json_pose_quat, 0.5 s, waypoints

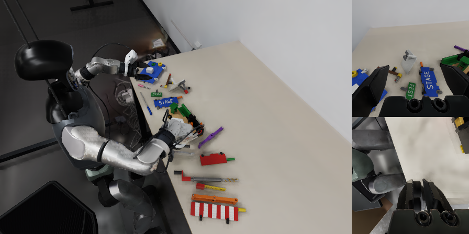R 282 -121 53, -16 34 -93, 90 -33 -27, 14. L 323 232 166, 93 -19 -33, -20 -98 -1, 82. Camera 117 -545 792, 26 58 -77, 92 -40 0
{"right": {"position": [0.282, -0.121, 0.053], "rotation": [0.188, -0.814, -0.549, -0.030], "gripper": 0.014}, "left": {"position": [0.323, 0.232, 0.166], "rotation": [0.056, 0.810, -0.086, 0.578], "gripper": 0.082}}

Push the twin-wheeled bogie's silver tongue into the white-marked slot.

{"right": {"position": [0.234, -0.048, 0.045], "rotation": [0.133, -0.714, -0.684, -0.067], "gripper": 0.000}, "left": {"position": [0.337, 0.189, 0.128], "rotation": [0.261, 0.800, -0.059, 0.538]}}
